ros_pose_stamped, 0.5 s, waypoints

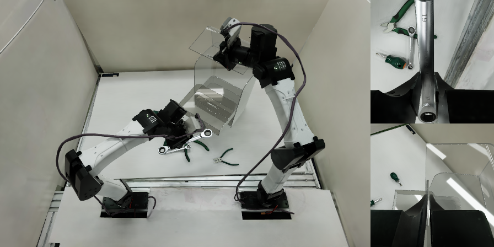R 415 -84 447, 63 73 -25, 77 -61 18, 3. L 188 56 199, 17 -47 -87, -94 -33 -1, 17. Camera -184 13 956, 53 2 -85, 0 -100 -3
right_pose: {position: {x: 0.4151, y: -0.0838, z: 0.4471}, orientation: {x: -0.683, y: -0.396, z: -0.580, w: 0.201}}
right_gripper: {position: 0.0030}
left_pose: {position: {x: 0.1883, y: 0.0558, z: 0.1985}, orientation: {x: 0.787, y: -0.561, z: 0.213, w: 0.146}}
left_gripper: {position: 0.0174}

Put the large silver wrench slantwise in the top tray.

right_pose: {position: {x: 0.4152, y: -0.0838, z: 0.4473}, orientation: {x: -0.682, y: -0.396, z: -0.581, w: 0.200}}
right_gripper: {position: 0.0000}
left_pose: {position: {x: 0.2960, y: 0.0020, z: 0.2620}, orientation: {x: 0.705, y: -0.656, z: 0.247, w: 0.103}}
left_gripper: {position: 0.0000}
